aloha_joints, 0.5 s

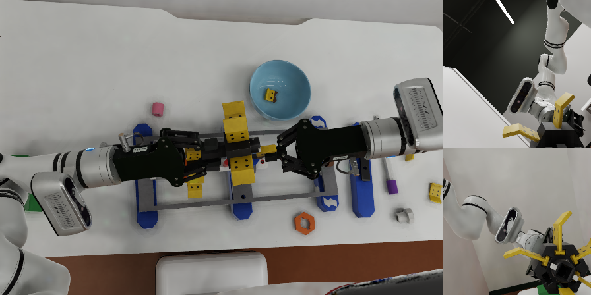R joints 43 70 31 85 -8 48 -102, 272 23 345, -8 96 -27, 98 2 -20, 4. L joints -28 -100 -68 -13 26 -120 180, 271 118 357, 7 -96 28, -66 -26 -71, 22. Camera 153 197 892, 23 -17 -96, -5 -98 17
[-0.494, -1.747, -1.195, -0.219, 0.458, -2.087, 3.136, 0.38, 0.754, 1.218, 0.543, 1.487, -0.139, 0.845, -1.782, 0.06]

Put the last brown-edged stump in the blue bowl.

[-0.494, -1.747, -1.195, -0.219, 0.457, -2.087, 3.136, 0.00, 0.748, 1.195, 0.548, 1.484, -0.137, 0.864, -1.782, 0.00]
